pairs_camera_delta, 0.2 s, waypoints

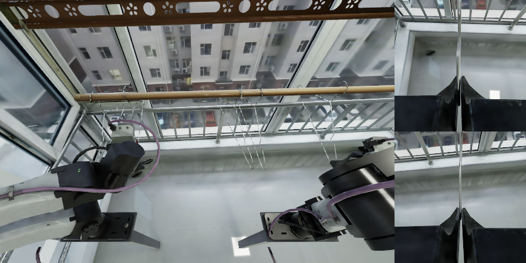R 481 109 551, 4 -48 88, 100 3 -3, 3. L -215 79 564, -8 -41 91, 100 -6 6, 2. Camera 587, -1 -63 -78

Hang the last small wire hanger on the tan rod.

R: position x=+10 y=+8 z=+8 rotation rx=-2.1 ry=+2.4 rz=+0.4 grip=-3 | L: position x=+7 y=+8 z=+12 rotation rx=-0.1 ry=+2.8 rz=+0.2 grip=-2
